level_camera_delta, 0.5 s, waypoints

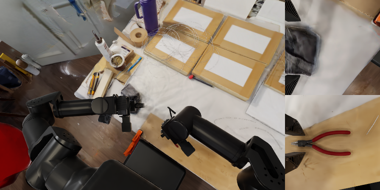R -1 898 98, -11 98 14, -79 0 -62, 35. L -205 921 245, 0 97 26, -100 0 -1, 103. Camera 915, -15 94 32, 99 16 0

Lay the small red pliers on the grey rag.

R500500500500499500465 L501485496500500500454
